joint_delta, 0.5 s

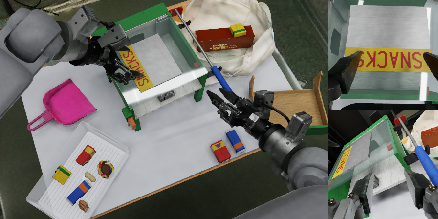R joints -78 4 -8 136 82 36 29, 408 -212 189, 91 26 -32, 9 -88 -47, 44. L joints -32 -59 69 -81 -60 31 43, 549 -47 218, 6 -62 -78, -99 -10 0, 82. Camera 107 48 979, 36 -14 -92, -37 -93 0

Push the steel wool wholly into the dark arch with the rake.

R725409240448719606245499 L487405525558449507459502
